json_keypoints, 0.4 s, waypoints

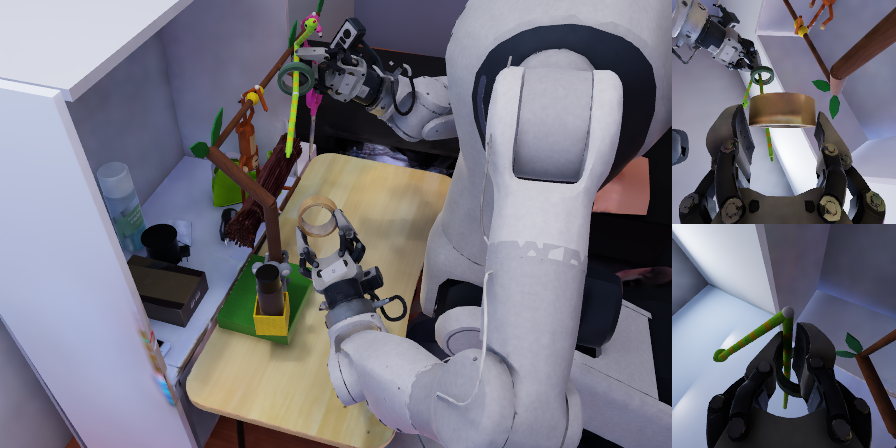R 386 -43 476, 80 34 49, 50 5 -86, 9. L 291 143 298, 55 -75 36, 82 39 -42, 64. Camera 53 802 957, 22 -69 -69, -95 -30 0
{"right": {"points": [289.3, -84.0, 417.5, 378.7, -43.9, 488.2, 393.0, -42.3, 463.5]}, "left": {"points": [224.6, 233.8, 254.3, 325.0, 159.9, 279.7, 256.1, 126.7, 315.4]}}

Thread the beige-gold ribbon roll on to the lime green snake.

{"right": {"points": [283.8, -99.6, 410.6, 374.5, -60.7, 479.5, 384.8, -59.5, 462.4]}, "left": {"points": [234.5, 264.2, 278.0, 312.2, 188.4, 333.7, 274.1, 174.3, 350.4]}}
